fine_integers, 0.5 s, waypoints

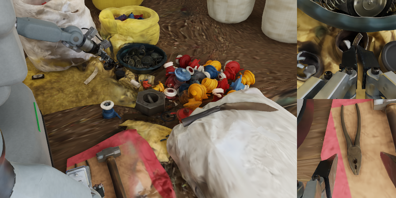R 121 -302 145, 7 67 -73, 99 -11 0, 54. L 476 442 86, 67 9 -74, 13 -99 0, 4. Camera 116 -747 836, 33 69 -64, 90 -44 -1
12142,-30227,14521,-18922,-16977,-7359,5398,47625,44198,8611,-28749,-1901,-11175,400

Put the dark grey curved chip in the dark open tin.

12135,-30219,14516,-18914,-16974,-7354,5437,49826,44474,5558,-28772,-1891,-11095,0
